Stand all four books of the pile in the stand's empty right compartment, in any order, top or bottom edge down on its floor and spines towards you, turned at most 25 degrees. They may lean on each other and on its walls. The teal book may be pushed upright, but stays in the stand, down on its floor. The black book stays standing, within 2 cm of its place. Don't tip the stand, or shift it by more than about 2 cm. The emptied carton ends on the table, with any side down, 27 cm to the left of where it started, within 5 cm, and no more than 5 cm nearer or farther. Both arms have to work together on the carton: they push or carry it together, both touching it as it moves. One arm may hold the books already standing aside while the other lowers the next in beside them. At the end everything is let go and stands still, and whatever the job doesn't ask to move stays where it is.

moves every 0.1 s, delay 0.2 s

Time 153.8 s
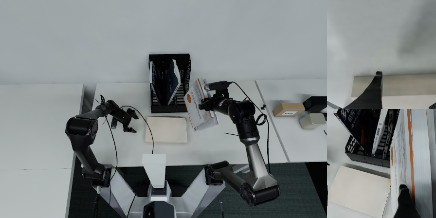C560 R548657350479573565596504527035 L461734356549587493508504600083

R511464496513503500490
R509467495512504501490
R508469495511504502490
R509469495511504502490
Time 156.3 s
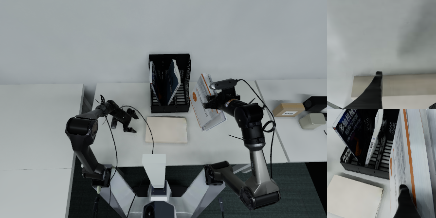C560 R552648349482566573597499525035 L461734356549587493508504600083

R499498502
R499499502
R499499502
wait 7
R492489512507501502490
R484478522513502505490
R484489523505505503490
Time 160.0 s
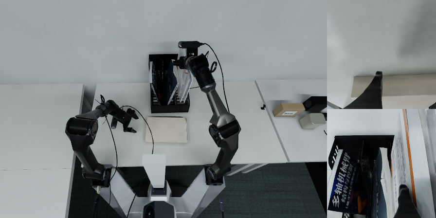C560 R528650403496567574600501504034 L461734356549587493508504600083

R510517516497502498490
R509510512
R508511512499501498490
R507512512498501499490
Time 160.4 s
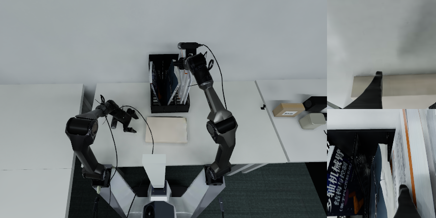C560 R529660408498573569600501503034 L461734356549587493508504600083

R508512513499501499490
R508516514498501498490
R508517513498501498490
R507513512499501498490
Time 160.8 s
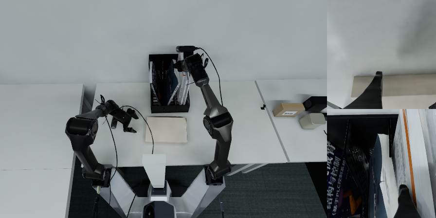C560 R528671413498578562600500503034 L461734356549587493508504600083

R508501507
R508496506503501499490
R507501506503501499490
R507504507503501499490
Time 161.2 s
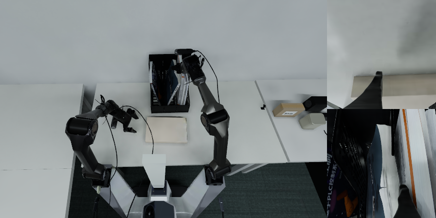C560 R528677415498581559600500503034 L461734356549587493508504600083

R506506508503500499490
R506509507502501498490
R507512507
R506514507
R506517507501501498490
R506519507
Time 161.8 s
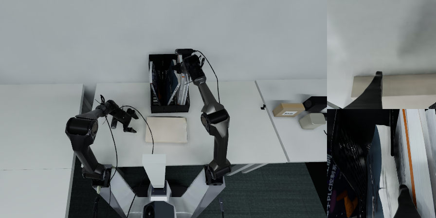C560 R528677415498580559600500503034 L461734356549587493508504600083

R506520507500501497490
R506519507
R506519508
R506519508
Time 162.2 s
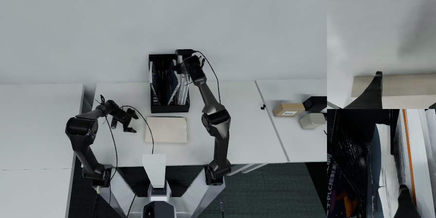C560 R528677415498580560600500503034 L461734356549587493508504600083

R506519508
R506519508
R506519508
R506518507
R505517507
R504516507
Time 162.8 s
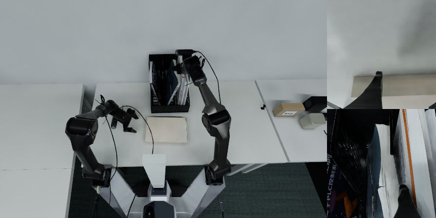C560 R528677415498580561600501503034 L461734356549587493508504600083

R504516507
R504516506
R504516506
R504516506
R504516506
R504516506
R504516506
R504515506
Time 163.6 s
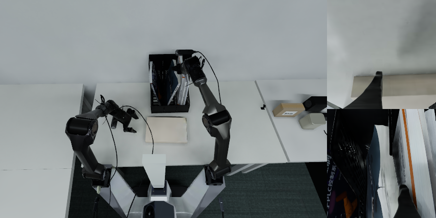C560 R528677415498579561600501503034 L461734356549587493508504600083

R504515506
R504515505
R504515505
R502522501494500498490
R500529498491500498490
R500529498491500498507
R501528498492500498500
R501527498492500498500
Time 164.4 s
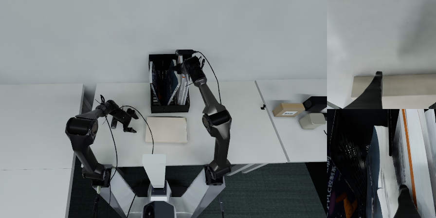C560 R528677415498579561600501502034 L461734356549587493508504600083

R501528498492500498500
R501528498492500498500
R501525498492500498522
R501523499493500498522
R500513498495500499513
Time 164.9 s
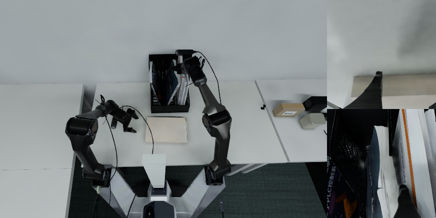C560 R529678416498579561600500502044 L461734356549587493508504600083

R497499495498499500500
R495489484499499501500
R495482473499499501500
R495476465499500500500
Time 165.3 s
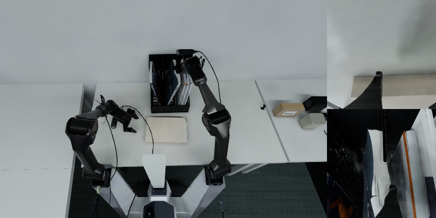C560 R530677418499578563600500501056 L461734356549587493508504600083

R495484456499498500506
R495496449498495501506
R497505449497494501500
R500510451497492501500
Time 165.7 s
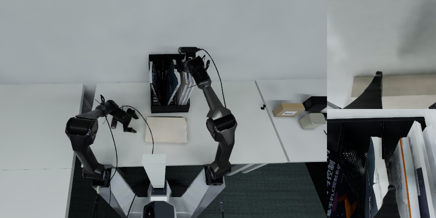C560 R531667408498573568600500503061 L461734356549587493508504600083

R501511450497490501500
R502513448498488501500
R503513448497485500507
R506513448497483500507
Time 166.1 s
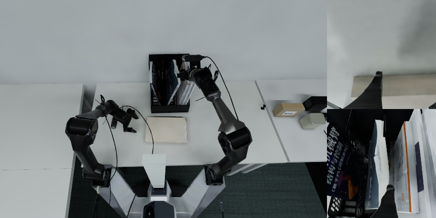C560 R533665393491570571599501512061 L461734356549587493508504600083

R506513453496484499500
R504516455494481497505
R502519457493479495505
R501532459491477492506
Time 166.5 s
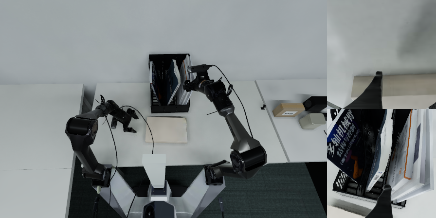C560 R538665380480567571596499528070 L461734356549587493508504600083

R499543460488477489500
R498553463485479487505
R498557466484481486500
R497547472486485490500
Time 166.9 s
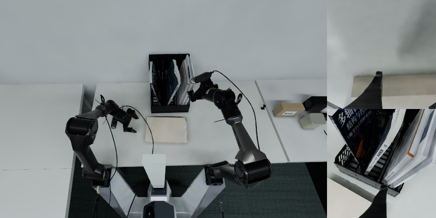C560 R541672371474571565587489547076 L461734356549587493508504600083

R497546471486485490500
R497548469485483490500
R495539472486486493500
R495541471486485493500
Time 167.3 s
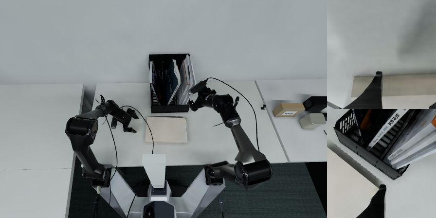C560 R542683366476579557577480561078 L461734356549587493508504600083

R495544470485483493500
R496552467484479493500
R496555466483476493500
R494543472485482496500
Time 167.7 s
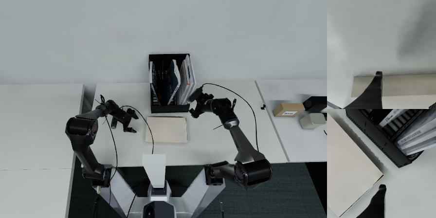C560 R543693361476584548564477573078 L461734356549587493508504600083

R493542472485482498500
R493545470484481499500
R493538473486485500500
R493540472486484501500
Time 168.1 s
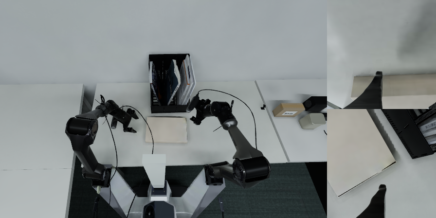C560 R545704356474589537547478585078 L461734356549587493508504600083

R493543472485482501500
R493538474486484502500
R493539473486484502500 L507500496500496500500
R493538473487485503500 L513500493500494500500
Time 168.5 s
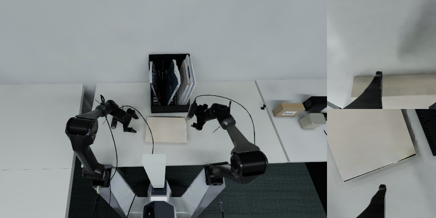C560 R546714352472592526531484594078 L461734356549587493508504600083

R492538473487485503500 L515500491500492500500
R491527476488489503500 L513501492499494499500
R491523477488491503500 L511501493499496499500
R492521477488492504500 L511501493
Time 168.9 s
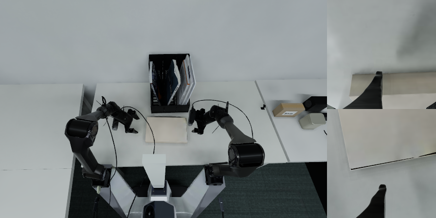C560 R546723349470594517517488598078 L464733355548587497502502600083

R492522476488492504500 L511500492
R491520477489493504500 L510500493
R491518478489494504500 L509501493
R491516478490494504500 L508501494
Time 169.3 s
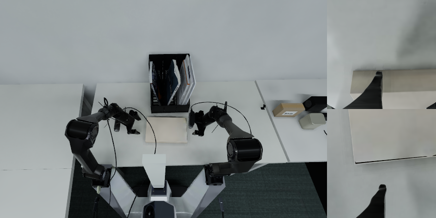C560 R547728348470595512510491599078 L466733354549587498502502600083

R491515478489495504500 L507501494
R491515478489495504500 L507501494
R491514478489496504500 L507501494
R491511479490497504500 L506500495
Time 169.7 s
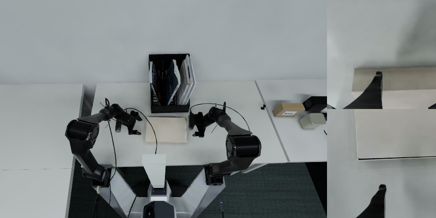C560 R547731347470595509505492600078 L468734353549587498501502600083

R490508479490498504500 L504500496
R490506480491499505500 L503501497
R490506480491499505500 L503501497
R490506480490499504500 L503501497
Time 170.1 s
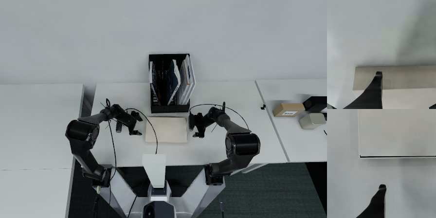C560 R547732346470595508504493600078 L468733353549587498501502600083

R490506480490499504500 L503501497
R490506480490499504500 L503501497
R490506481491499504500 L503501497
R490506481491499504500 L502501497
R490506480491499504500 L501501497
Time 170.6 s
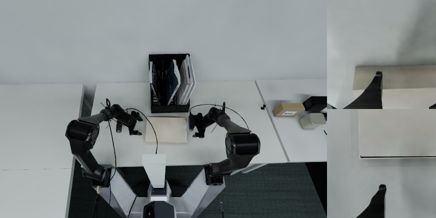C560 R547732346469595508504493600078 L469733352549587498501502600083

R490505480490499504500
R490505480490499504500
R490505480490499504500
R500500500500500500500
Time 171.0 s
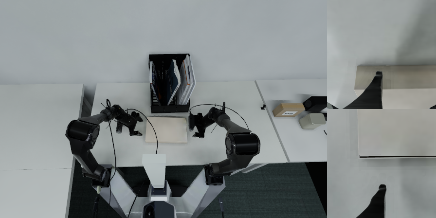C560 R547732346470595508504493600078 L469734352549587497500503600083

hold
R498501497
R495501490495499502500
R493502486494499503500
R492502486493499503500
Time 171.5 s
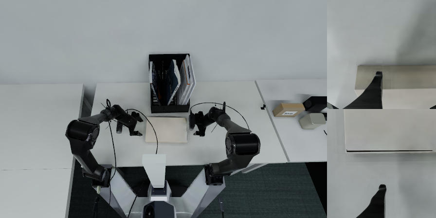C560 R549732350472595513504487599078 L469734352549587497501503600083

R492502485493499504500
R492502485493500504500
R492502485493499504500
R491503484493499503500
R491502484493499503500
R483506485491499505500 L506501500
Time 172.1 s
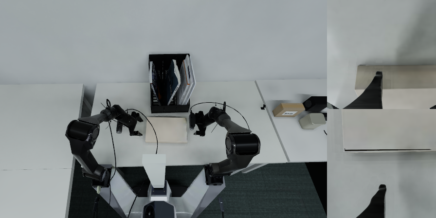C560 R549732350472595514504487599078 L469734352549587497500503600083

R475511485488499506500 L512503500
R468514486487498506500 L517504500
R465516486486499507500 L519505501
R464516485486499507500 L519506503
R465516485485499507500 L519506503
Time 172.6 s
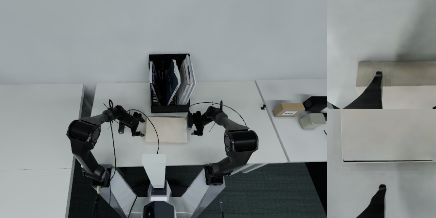C560 R544734351470595510503491600078 L474734351549587497501503600083

R465512484487499506500 L505505504
R462508483489500505500 L494502504
R453505481489501506500 L484501503
R447503480488502506500 L477500502
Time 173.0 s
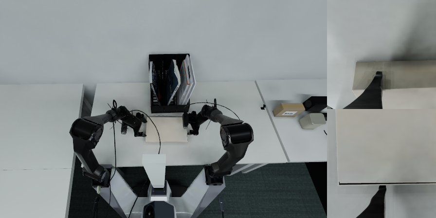C560 R539738353470595508501492600078 L474736352547588498501501600083

R441503479488502506500 L471498501498500500500
R438502478488502506500 L468496500
R436502478488502505500 L466494499498501500500
R436502479489502505500 L465494498498500500500
